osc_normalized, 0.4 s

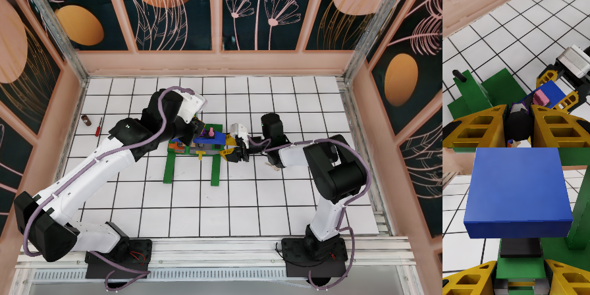R 312 -19 121, 6 97 -24, 100 -7 -1, 34. L 306 55 281, 60 -49 -63, -64 -77 -1, 16. Camera -167 -5 967, 49 -1 -87, -1 -100 1

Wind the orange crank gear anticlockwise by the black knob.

[0.005, -0.010, 0.022, 0.003, 0.001, 0.002, 1.00, 0.007, 0.003, 0.002, 0.001, -0.011, 0.008, 1.00]
